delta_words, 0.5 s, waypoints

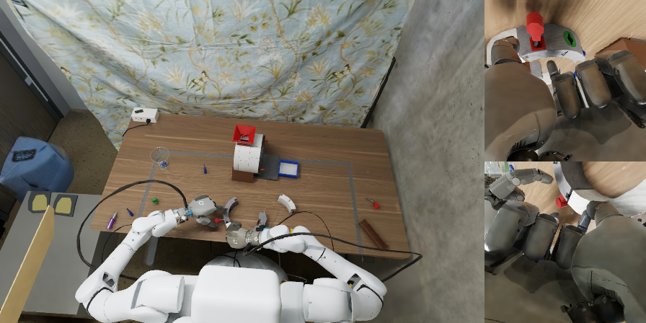R -18 1278 443, -9 71 70, 99 2 11, 0, tips -27 -168 227, -27 -172 226, -9 -152 134, 12 -153 130, 32 -157 124. L -90 1268 501, 39 92 4, 56 -28 78, 49, tips -58 140 229, -57 200 230, -23 155 128, -2 156 126, 18 164 119. Camera 1329, 1 84 54, 100 -1 0

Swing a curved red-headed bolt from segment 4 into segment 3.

R right 3 down 4 tipright 1t500500500 L right 5 up 7 away 6 tipaway 11 cw 15 tipleft 11 open 12t499497500i498505500m500500500
